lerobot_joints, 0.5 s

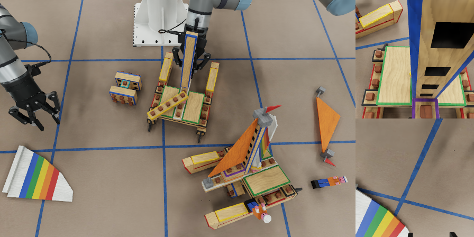R joints 45 -85 99 -41 102 223, 546 -376 117, 47 24 -85, -38 92 5, 49. L joints -13 -117 -112 -99 -71 -64, 362 86 116, 48 -13 -87, -28 -96 0, 32. Camera 851 -9 816, -41 6 -91, 5 100 5
{"right_j1.pos": 45.2, "right_j2.pos": -84.9, "right_j3.pos": 99.3, "right_j4.pos": -41.1, "right_j5.pos": 101.5, "right_j6.pos": 222.8, "right_grip.pos": 56, "left_j1.pos": -13.0, "left_j2.pos": -116.9, "left_j3.pos": -111.9, "left_j4.pos": -99.0, "left_j5.pos": -71.1, "left_j6.pos": -64.4, "left_grip.pos": 37}

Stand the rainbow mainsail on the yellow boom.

{"right_j1.pos": 59.0, "right_j2.pos": -72.3, "right_j3.pos": 84.0, "right_j4.pos": -64.2, "right_j5.pos": 113.3, "right_j6.pos": 229.7, "right_grip.pos": 56, "left_j1.pos": -13.1, "left_j2.pos": -117.1, "left_j3.pos": -111.5, "left_j4.pos": -98.6, "left_j5.pos": -71.0, "left_j6.pos": -64.7, "left_grip.pos": 0}
